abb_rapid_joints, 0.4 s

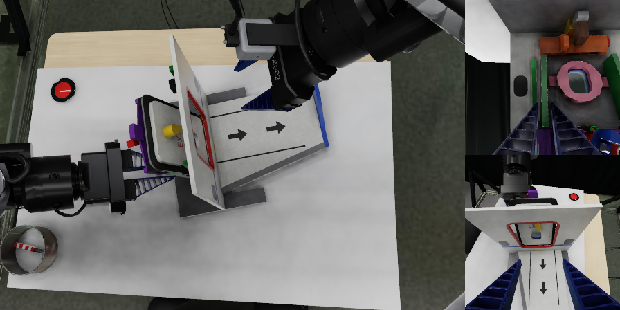R joints -84 -68 97 -78 24 -59 -14, 382 -135 275, -15 74 -65, 98 20 0, 61. L joints -4 34 -27 -97 95 48 -5, 275 6 151, 18 -87 -46, 98 20 0, 20. Camera 155 -203 856, 21 13 -97, 3 -99 -13
T_ROB_R: MoveAbsJ [-84.3,-68.1,96.7,-78.3,24.4,-59.0,-13.6], vmax, fine, tool0;
T_ROB_R: g_MoveTo 60.6;
T_ROB_L: MoveAbsJ [-4.4,33.6,-27.1,-97.4,95.1,48.1,-4.6], vmax, fine, tool0;
T_ROB_L: g_MoveTo 20.3;

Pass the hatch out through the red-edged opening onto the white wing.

T_ROB_R: g_MoveTo 59.6;
T_ROB_L: MoveAbsJ [-4.7,33.1,-27.4,-97.0,94.8,47.8,-4.7], vmax, fine, tool0;
T_ROB_L: g_MoveTo 17.3;
